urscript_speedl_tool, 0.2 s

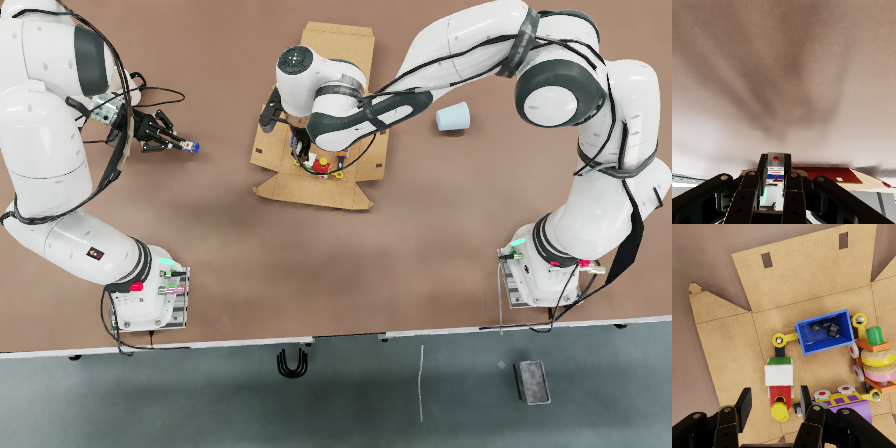R -87 1018 537, 0 100 -1, 34 1 94, 52. L -470 1090 598, 77 61 -16, 21 0 98, 19. Camera 1139, -1 95 31, 100 1 0

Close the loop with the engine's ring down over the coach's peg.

speedl(in_tool([0.003, 0.000, 0.055, 0.00, 0.00, 0.00]), a=5) # right
rq_move(105) # right
speedl(in_tool([0.000, 0.000, 0.000, 0.00, 0.00, 0.00]), a=5) # left
rq_move(204) # left
